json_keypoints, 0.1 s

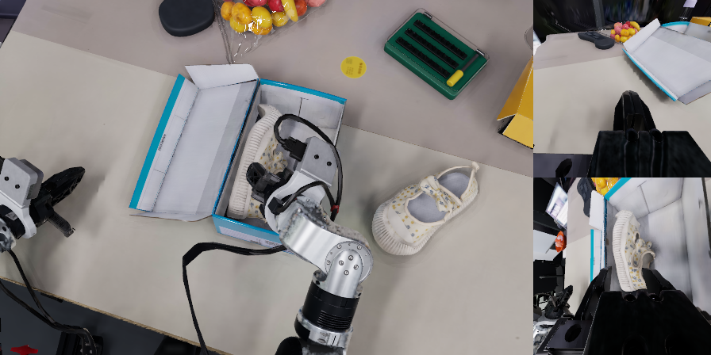R 378 88 104, 53 51 -68, 10 -83 -55, 46. L 287 355 68, 91 -24 -34, -25 -97 1, 0. Camera 84 -36 883, 35 15 -93, 40 -92 0
{"right": {"points": [315.1, 26.9, 186.0, 374.9, 115.7, 122.5, 381.5, 60.9, 86.3]}, "left": {"points": [177.8, 383.9, 108.9, 284.5, 345.8, 68.2, 289.5, 365.1, 68.0]}}

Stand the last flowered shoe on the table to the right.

{"right": {"points": [324.6, 20.7, 147.4, 373.2, 118.5, 88.0, 380.8, 68.4, 47.2]}, "left": {"points": [177.8, 383.8, 108.8, 284.5, 345.6, 68.2, 289.5, 365.0, 68.0]}}
